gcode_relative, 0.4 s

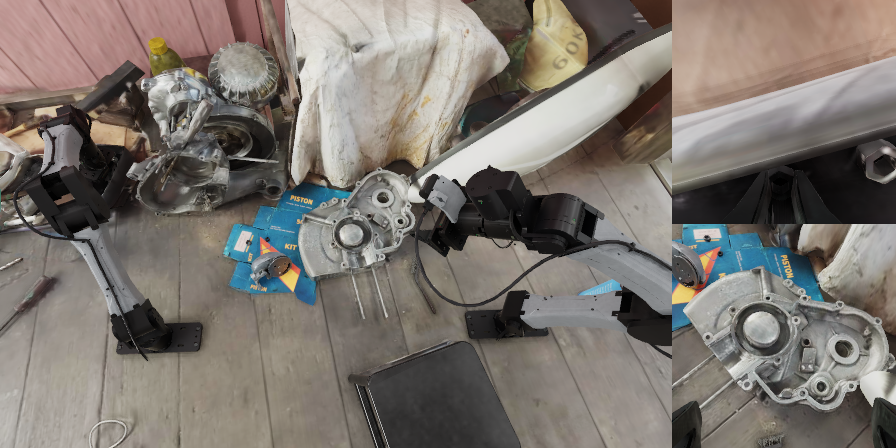R 165 -183 301, 45 57 -69, 86 -50 14, 85. L 470 668 24, 6 19 -98, 95 -30 0, 13. Camera -156 15 936, 44 -3 -90, -4 -100 1

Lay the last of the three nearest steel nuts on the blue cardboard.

T1 G91 G1 X0.0 Y0.0 Z0.0 A0.0 B0.0 C0.0 S85.0
T2 G91 G1 X-13.5 Y-9.0 Z39.7 A-0.1 B0.0 C0.4 S0.0
